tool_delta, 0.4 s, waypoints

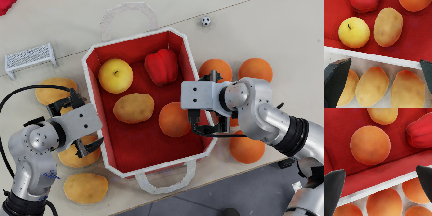R 74 797 260, -49 86 14, 2 -15 99, 81. L -141 786 228, 47 74 48, 40 30 -87, 80. Camera 927, 0 95 31, 100 0 0

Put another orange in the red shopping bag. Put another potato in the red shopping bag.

R417512460496504546501 L438573447483497521502
